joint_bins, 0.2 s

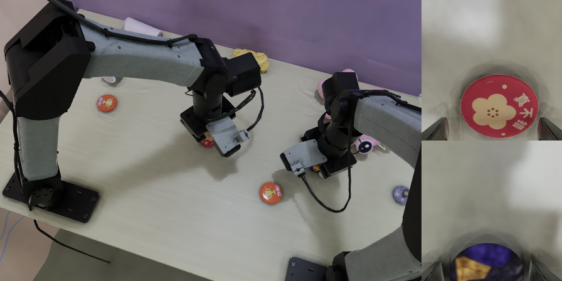R joints 18 95 52 -47 0 -112, 252 -227 13, 1 0 -100, 76 65 1, 54. L joints -49 113 79 -54 0 75, 244 32 28, 3 -3 -100, -83 56 -4, 56. Camera -101 -67 711, 42 11 -90, 30 -95 2

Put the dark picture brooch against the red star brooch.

128 121 130 126 128 128 100 134 126 146 114 130 124 199
